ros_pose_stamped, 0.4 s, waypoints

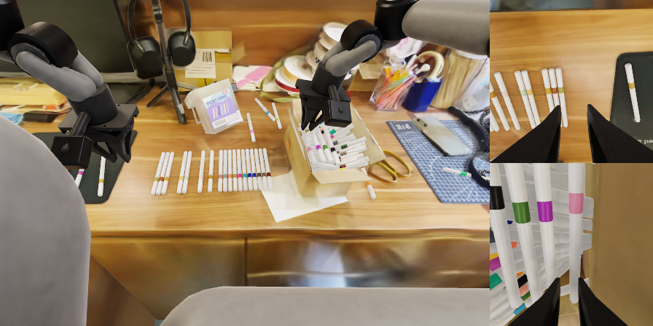R 515 -81 108, -1 17 -98, -6 98 18, 15. L 386 292 131, 0 0 -100, 0 100 0, 23. Base. Camera 65 59 441, 70 1 -71, 1 -100 0
right_pose: {position: {x: 0.5147, y: -0.0808, z: 0.1078}, orientation: {x: 0.028, y: -0.996, z: -0.088, w: 0.002}}
right_gripper: {position: 0.0152}
left_pose: {position: {x: 0.3858, y: 0.2923, z: 0.1314}, orientation: {x: 0.002, y: -1.000, z: -0.002, w: 0.002}}
left_gripper: {position: 0.0231}
base: {forward: 0.0000, left: 0.0000, turn_left: 0.000}

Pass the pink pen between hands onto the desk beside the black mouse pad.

right_pose: {position: {x: 0.5147, y: -0.0776, z: 0.1011}, orientation: {x: 0.032, y: -0.995, z: -0.093, w: 0.002}}
right_gripper: {position: 0.0160}
left_pose: {position: {x: 0.3857, y: 0.2923, z: 0.1313}, orientation: {x: 0.002, y: -1.000, z: -0.001, w: 0.002}}
left_gripper: {position: 0.0230}
